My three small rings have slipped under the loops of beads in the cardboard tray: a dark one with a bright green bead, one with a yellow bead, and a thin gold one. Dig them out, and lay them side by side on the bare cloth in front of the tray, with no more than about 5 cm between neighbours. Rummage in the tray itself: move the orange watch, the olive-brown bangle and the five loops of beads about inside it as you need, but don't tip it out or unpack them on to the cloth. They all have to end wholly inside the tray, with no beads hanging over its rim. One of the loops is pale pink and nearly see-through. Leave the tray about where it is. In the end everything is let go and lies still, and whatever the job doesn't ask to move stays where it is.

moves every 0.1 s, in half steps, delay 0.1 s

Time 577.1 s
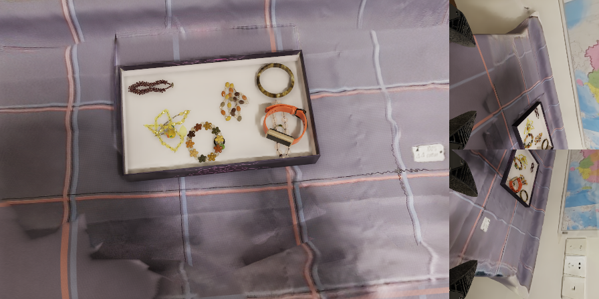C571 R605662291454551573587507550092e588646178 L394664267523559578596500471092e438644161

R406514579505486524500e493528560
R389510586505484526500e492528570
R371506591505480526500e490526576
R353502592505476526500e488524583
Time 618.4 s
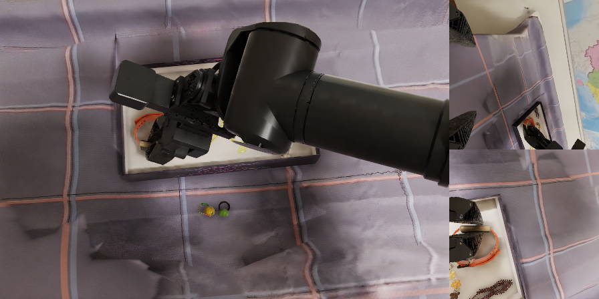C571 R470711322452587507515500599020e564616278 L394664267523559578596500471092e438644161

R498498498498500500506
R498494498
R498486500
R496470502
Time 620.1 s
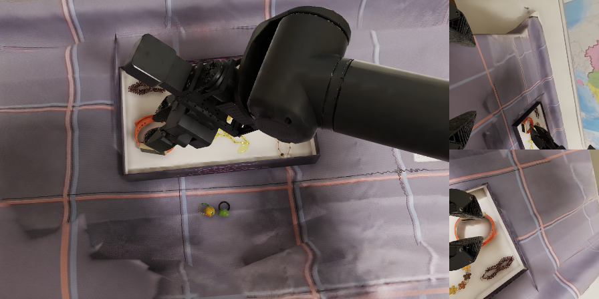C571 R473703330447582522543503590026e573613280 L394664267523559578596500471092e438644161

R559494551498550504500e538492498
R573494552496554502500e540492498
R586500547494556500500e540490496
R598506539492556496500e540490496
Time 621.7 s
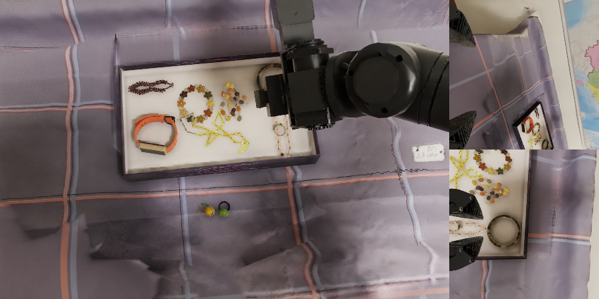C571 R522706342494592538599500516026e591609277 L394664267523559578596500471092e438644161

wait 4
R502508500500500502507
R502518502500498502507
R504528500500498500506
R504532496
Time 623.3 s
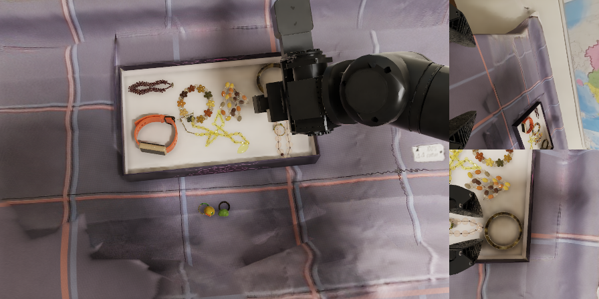C571 R522713343493592539599500517024e589612277 L394664267523559578596500471092e438644161

R498504496500500500477
R500504496500500500488
R500504494500500500488
R500504496498500500488
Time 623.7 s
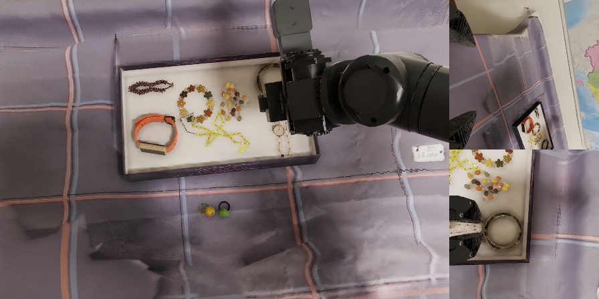C571 R522713343493592539599500516013e589612277 L394664267523559578596500471092e438644161

R500494496
R502484496
R500464500
R500446508
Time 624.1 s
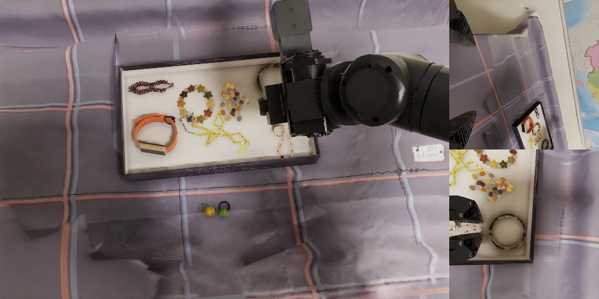C571 R522712341494593537599500517013e589611277 L394664267523559578596500471092e438644161

R484432501
R470428490506500502490
R451426481506500502490
R447426475506500502490
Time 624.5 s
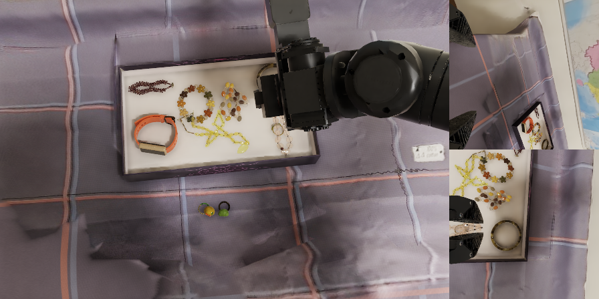C571 R518699339494592539599499516013e592607278 L394664267523559578596500471092e438644161

R439424473506498502490
R439426471506498502490
R461452486
R484478499
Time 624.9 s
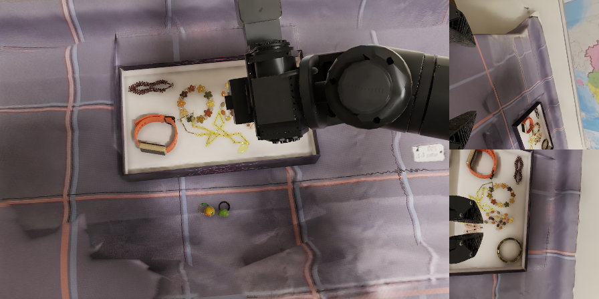C571 R509688333493591541599500517013e591606279 L394664267523559578596500471092e438644161

R500494506
R500494506
R500496504
R500496504
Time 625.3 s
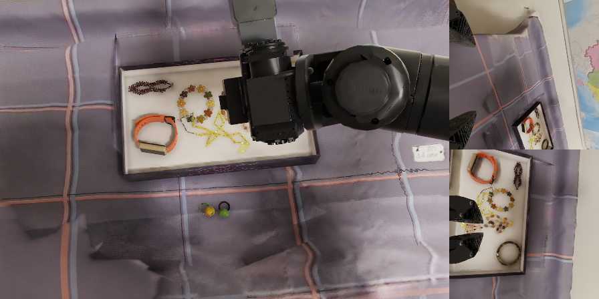C571 R508687333493591542599500517013e590606279 L394664267523559578596500471092e438644161

hold
R484526499500490500490e488512499
R455590488498470500490e462544496
R438646459492456498490e441570487
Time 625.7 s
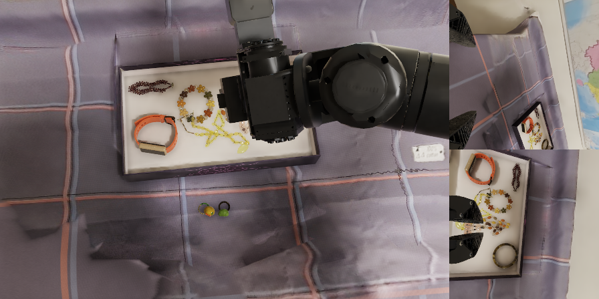C571 R503692335488590542596500527013e587608279 L394664267523559578596500471092e438644161

R459636446488466495490e449562485
R484570465492486498490e474532491
R498518492
R498504498
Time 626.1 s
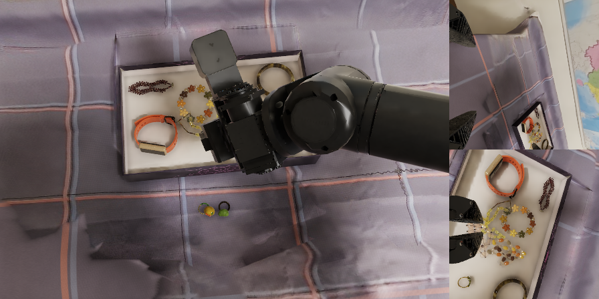C571 R498709328484592536591500541013e581616277 L394664267523559578596500471092e438644161

R498504496
R498502496
R498502496
R498502496
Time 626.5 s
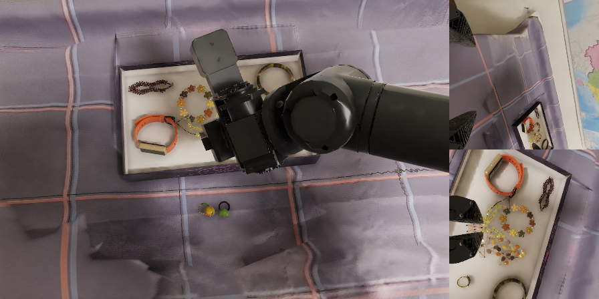C571 R498709328484592536591500541013e581616277 L394664267523559578596500471092e438644161

R498502496
hold
hold
R500500500500500500516
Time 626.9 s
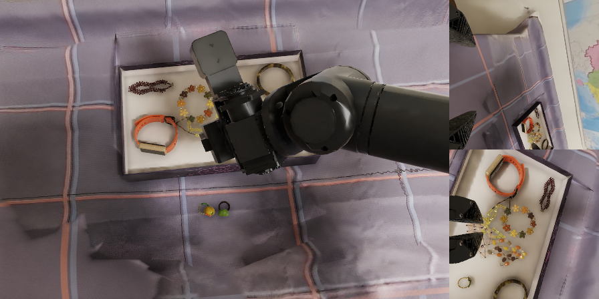C571 R498710328484592535591500541013e581616277 L394664267523559578596500471092e438644161

R500498500500500500516
R500498500500500500513
R500498500500500500505
R500492500
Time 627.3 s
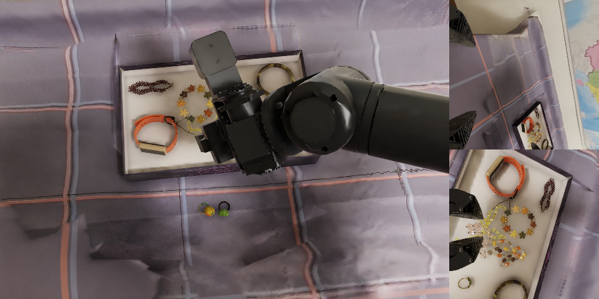C571 R498710328484592535591500541026e581616277 L394664267523559578596500471092e438644161

R500488500
R500476504
R504468506
R502476506
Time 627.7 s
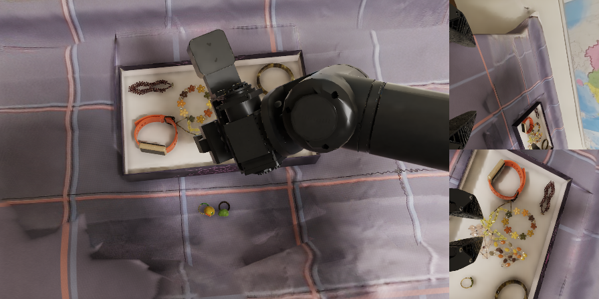C571 R497707327484592535591500541026e581616277 L394664267523559578596500471092e438644161

R504490506
R504498504
R504498504
R504498504
R504498504
R504498502
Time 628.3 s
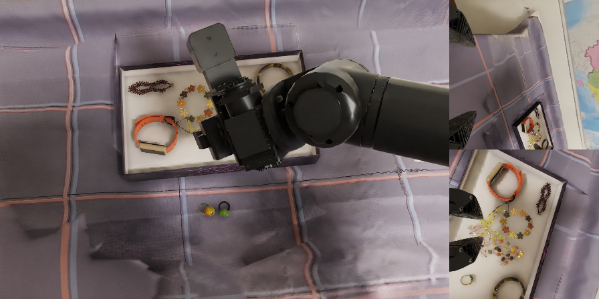C571 R498705327484592535591500541026e582615278 L394664267523559578596500471092e438644161

hold
hold
R547504513496520500500e525506491
R643510530486560497500e570516470
R677514530482570495500e582518462
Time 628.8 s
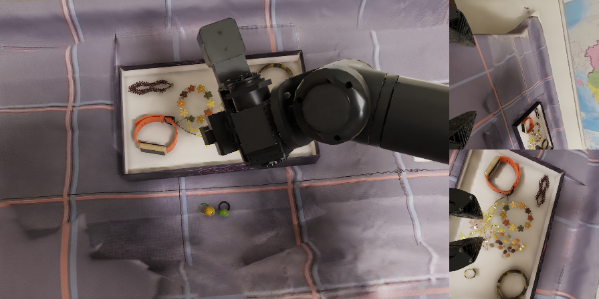C571 R505704329488593535595501530026e585615277 L394664267523559578596500471092e438644161

R600512509490536497500e545510476
R514504497498506500500
R490502493
R496502496
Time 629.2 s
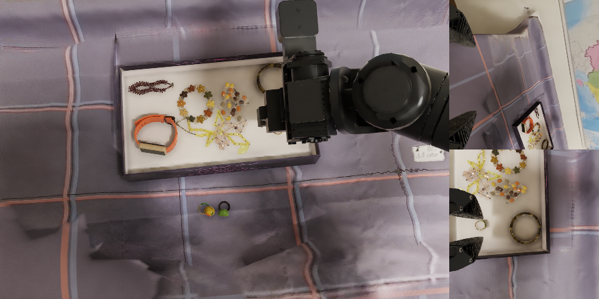C571 R523706332498595531600500507026e594617273 L394664267523559578596500471092e438644161

R498502498
R498502498
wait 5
R498510498
R498520498
R496528496
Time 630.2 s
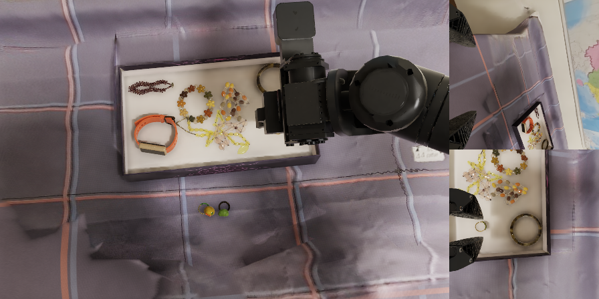C571 R522708332498595531600500508026e593617273 L394664267523559578596500471092e438644161

R498530498498502502500
R498526498
R500520500
R498512500
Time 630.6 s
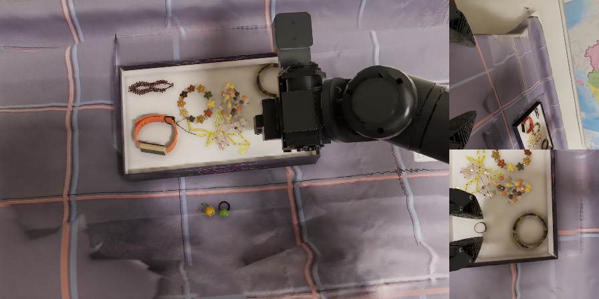C571 R522713332498595530600500507026e591619272 L394664267523559578596500471092e438644161

R498510500
R500506500
R500504500
R500504500500500500474
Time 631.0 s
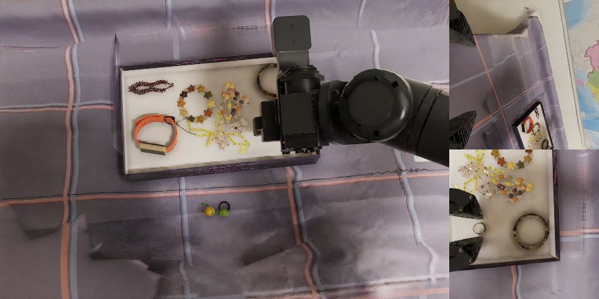C571 R522714332498595530600500507026e591620272 L394664267523559578596500471092e438644161

R500502500500500500474
R498502498500500500482
R498502496500500500486
R498502496500500500486
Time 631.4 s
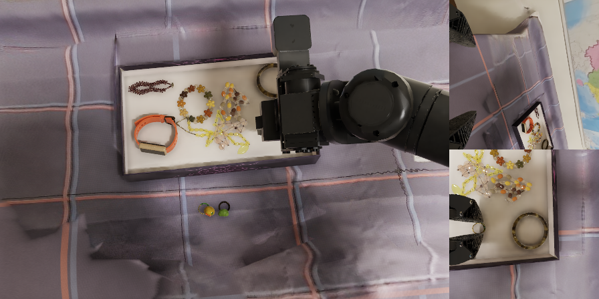C571 R522714332498595531600500507015e591620272 L394664267523559578596500471092e438644161

R498502496500500500486
R500492496
R500480496
R502460500
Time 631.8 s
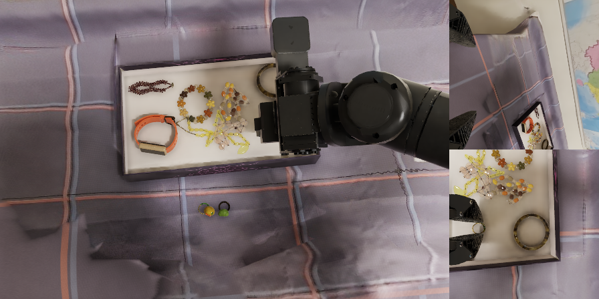C571 R521714331498595530600500507015e591619272 L394664267523559578596500471092e438644161

R502442508
R489428485
R480422459
R469424442
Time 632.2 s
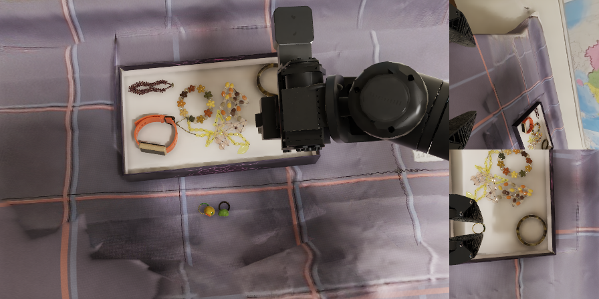C571 R520701326499595530600499507015e595617272 L394664267523559578596500471092e438644161

R473426442
R484454467
R494482492e506488504
R504496504e504488504
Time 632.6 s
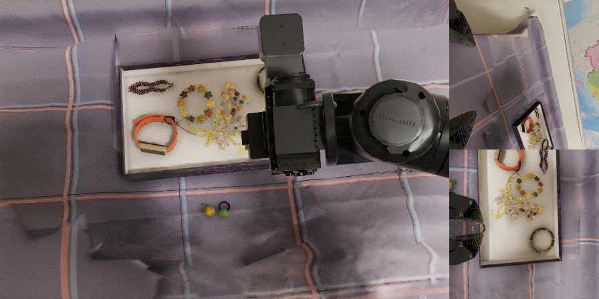C571 R516692318498595530600500507015e597616271 L394664267523559578596500471092e438644161

R504494506
R502494506
R502494504
R502496504
R500496504
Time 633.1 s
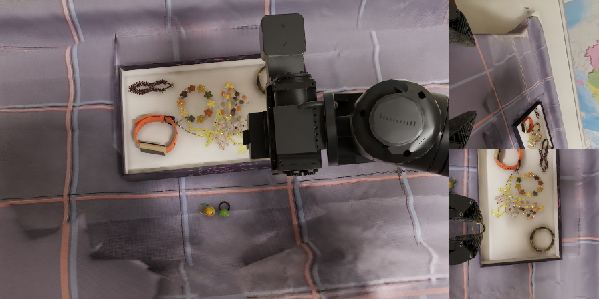C571 R517692319498595531600500507015e598615272 L394664267523559578596500471092e438644161

hold
hold
hold
R496502500500496502490e500498500
R482508501504484502490e498498502
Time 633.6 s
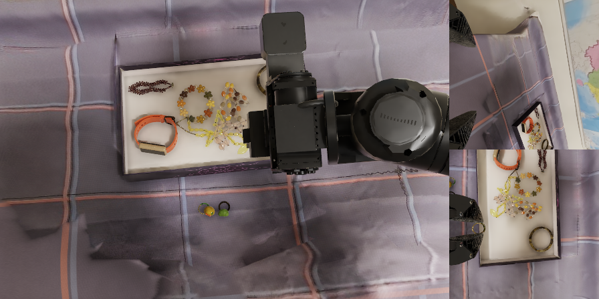C571 R516692319497595531600501508015e598615272 L394664267523559578596500471092e438644161

R470518500510470505490e496498504
R454530490512458505490e494496506
R453540473510448503490e492496506
R458548460506442500490e492496508
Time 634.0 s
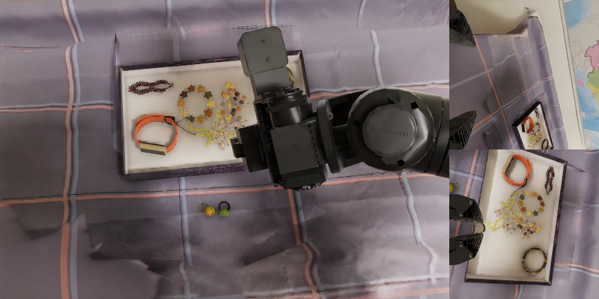C571 R507697317484592535593503536015e597614273 L394664267523559578596500471092e438644161

R475556449502440498490e492494506
R493560440498442494490e494494506
R511560437495448490490e492494506
R521554443493456488490e492496506
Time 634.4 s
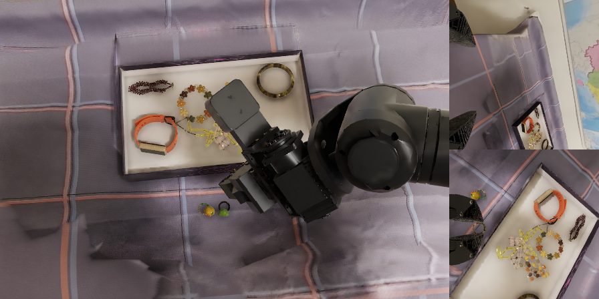C571 R505708305473593525570501571015e596613274 L394664267523559578596500471092e438644161

R524542455495468490490e494496506
R517526473496482494490e496498504
R509510486498492496490e498500502
R502502496
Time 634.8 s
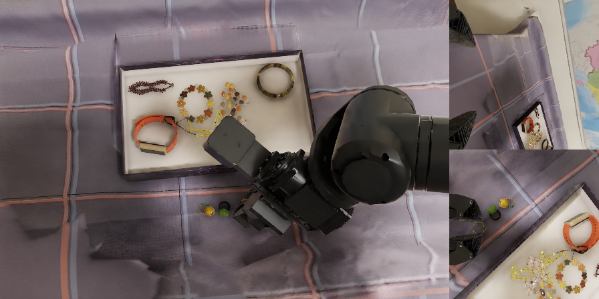C571 R508714299475595518559500581015e595613274 L394664267523559578596500471092e438644161

hold
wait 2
R500502498500500500514
R500500500500500500513
R500500500500500500511
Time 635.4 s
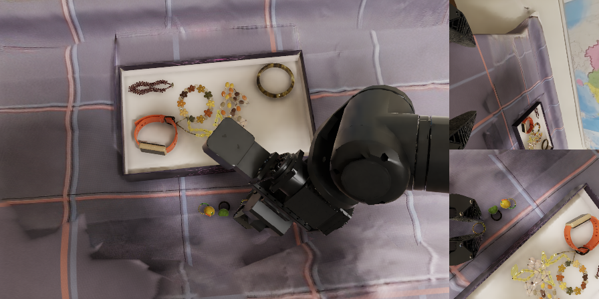C571 R508714299475595518559500581023e595613274 L394664267523559578596500471092e438644161

R500498500
R500490498
R500482498498498500500
R508462502
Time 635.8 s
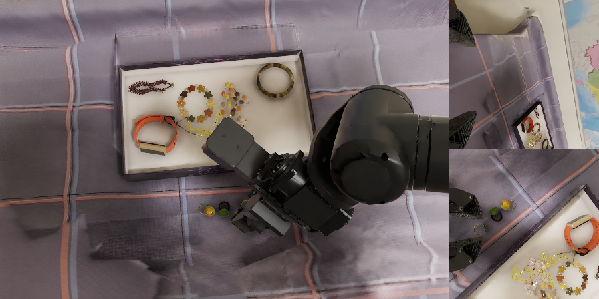C571 R508713298475595517558500581027e595611275 L394664267523559578596500471092e438644161

R516446509
R512462509
R504484506
hold
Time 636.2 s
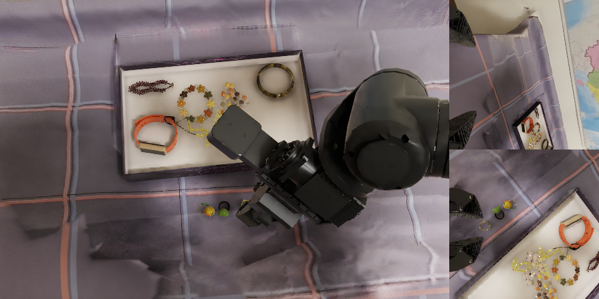C571 R510706299475595517558500582027e598608275 L394664267523559578596500471092e438644161

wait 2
R518498507502502498500e510490499
R563492525504506494500e536468494
R620482546508512492500e571438480
R661468555512520495500e600414461
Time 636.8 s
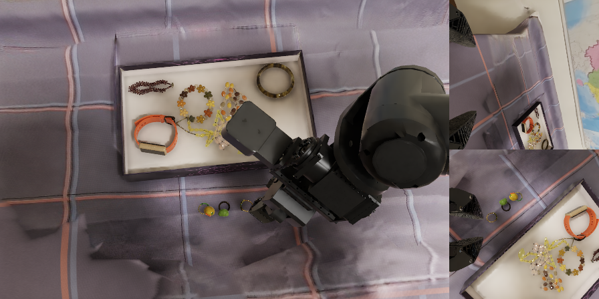C571 R518705302477595520560498580027e603604273 L394664267523559578596500471092e438644161

R678456544512526497500e611408438
R667450523508528502500e609416416
R634448503505530510500e595434403
R595450489505528516500e577454400
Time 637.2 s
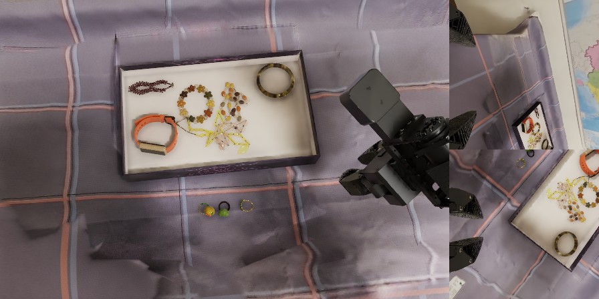C571 R554695309481593531576494565027e625587258 L394664267523559578596500471092e438644161

R555460483505522518500e557474413
R527474489503514512500e533488446
R508490494500506504500e511496479
hold
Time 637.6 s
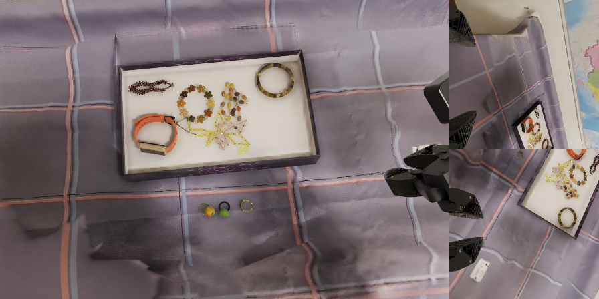C571 R561689307477591535583500556027e634582246 L394664267523559578596500471092e438644161

hold
hold
hold
hold
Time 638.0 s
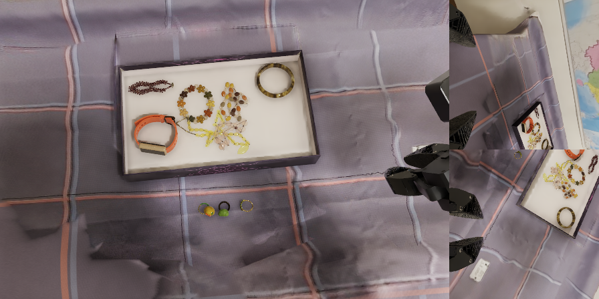C571 R561689307477591535583500556027e634582246 L394664267523559578596500471092e438644161

hold
hold
hold
hold
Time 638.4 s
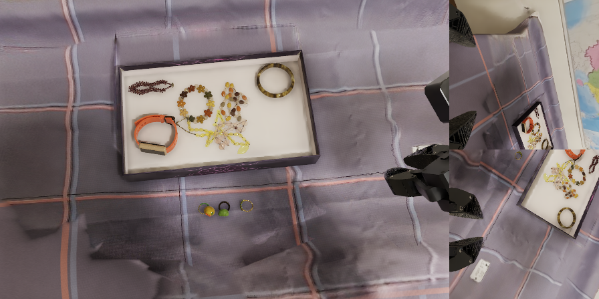C571 R561689307477591535583500556027e634582246 L394664267523559578596500471092e438644161

hold
hold
hold
hold
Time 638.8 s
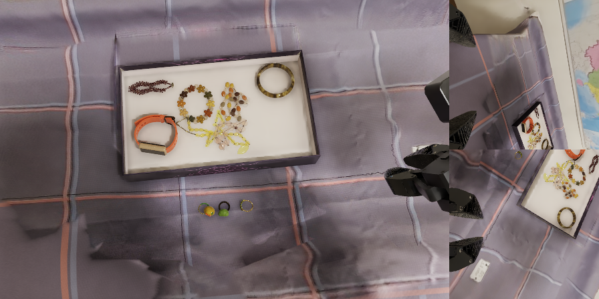C571 R561689307477591535583500556027e634582246 L394664267523559578596500471092e438644161

hold
hold
hold
hold
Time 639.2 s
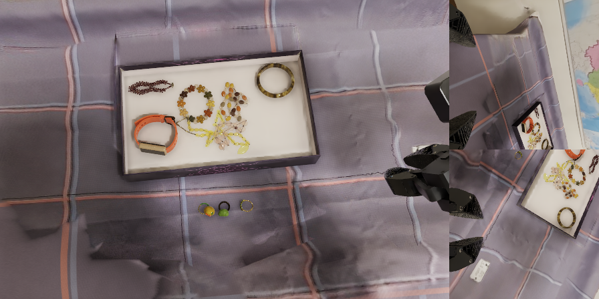C571 R561689307477591535583500556027e634582246 L394664267523559578596500471092e438644161

done
